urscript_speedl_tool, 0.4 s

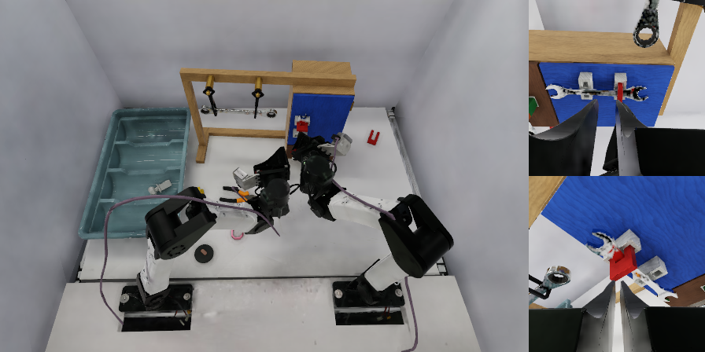R 124 700 582, 10 -5 99, 73 69 -3, 6. L 56 729 538, -15 0 99, -3 -100 -1, 20. Camera 942, 1 85 53, 100 -1 0

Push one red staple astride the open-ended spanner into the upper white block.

speedl(in_tool([-0.008, -0.004, 0.011, 0.00, -0.01, -0.01]), a=5) # right
rq_move(239) # right
speedl(in_tool([0.000, 0.000, 0.000, 0.00, 0.00, 0.00]), a=5) # left
rq_move(201) # left
